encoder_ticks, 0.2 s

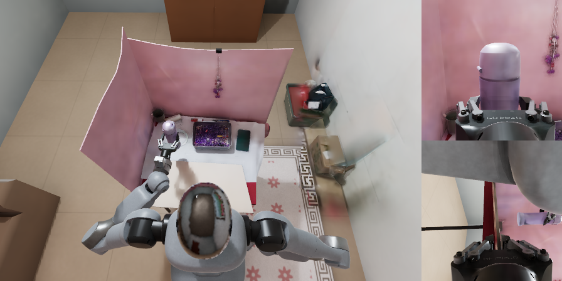R joints -87 28 -38 100 -66 -18 57, 165 -93 2, 65 76 0, 0 0 100, 12. L joints 80 -42 -16 -138 -49 21 -42, 504 206 267, 99 -8 -15, -8 -100 0, 69. Camera -84 -18 1294, 47 1 -88, 2 -100 0
1063,2369,1612,3181,1299,1842,2700,12,2953,1573,1861,476,1487,2292,1568,69

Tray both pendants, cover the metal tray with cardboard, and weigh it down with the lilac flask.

1063,2367,1612,3184,1299,1842,2699,0,2953,1573,1861,476,1487,2292,1568,28
